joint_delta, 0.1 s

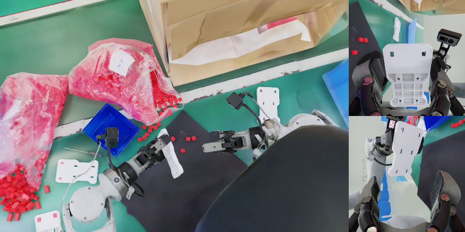R joints -126 -73 103 -130 -3 -9 52, 269 -131 191, 58 77 -25, 12 -38 -92, 87. L joints 70 -75 -60 -88 -6 1 -63, 351 -55 168, 1 -97 -24, -8 -24 97, 73. Camera 201 43 1024, 21 -19 -96, -67 -74 0

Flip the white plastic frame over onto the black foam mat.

R537555518529469448525501 L481532548425599563517482
